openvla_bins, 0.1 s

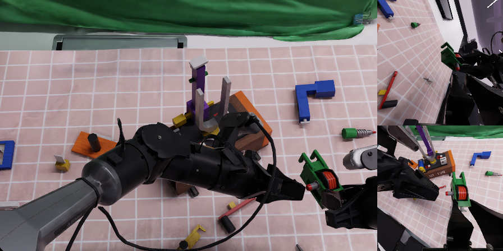R 220 103 724, -39 -5 92, 91 -19 37, 32. L 149 92 723, 90 25 35, 36 1 -93, 20. Camera 861, 0 -49 -87

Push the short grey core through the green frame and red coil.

130 127 129 125 131 131 0 130 126 130 129 129 126 48
